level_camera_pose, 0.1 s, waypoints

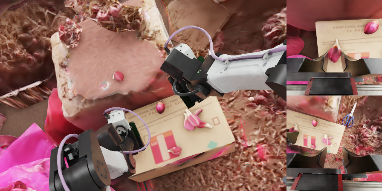R -85 785 346, -24 86 44, 87 -1 50, 58. L -341 927 258, -15 74 66, 97 0 22, 44. Camera 1114, -28 87 40, 95 31 0
R479696337476586544587499550058 L415732315485574566597500522044

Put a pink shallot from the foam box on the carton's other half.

R479696337476586544587499550059 L414731316485573567598500522038
